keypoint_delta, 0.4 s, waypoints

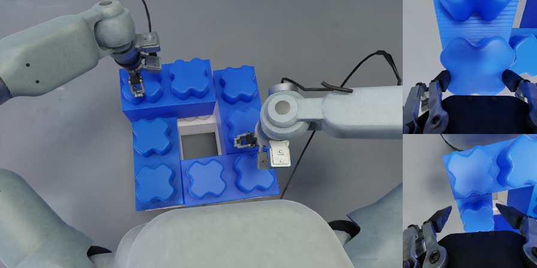R 162 810 166, -1 100 0, -100 -1 -1, 100. L -187 818 372, 1 100 0, 13 0 -99, 91. Camera 1205, 0 97 25, 100 0 0

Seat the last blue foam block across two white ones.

R501500500505499502496500501 L507501499495501530503501469
